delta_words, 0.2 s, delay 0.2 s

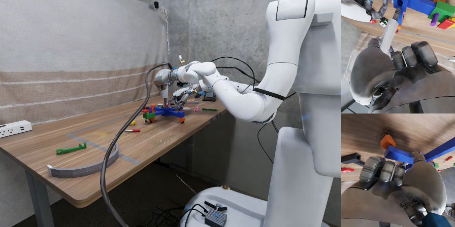R 19 281 1109, -31 89 -33, 73 0 -69, 24, tips -48 -146 233, -46 -178 233, -20 -142 134, 1 -143 131, 21 -149 123. L -27 129 1065, 6 71 71, -100 -1 10, 27, tips -65 147 219, -65 185 220, -32 149 122, -11 151 120, 9 157 112. Camera 329, 0 27 96, 100 0 0

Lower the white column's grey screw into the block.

R tipaway 0 close 24t500500500i500500500 L right 1 down 6 away 2 tipaway 0 close 27i500500500
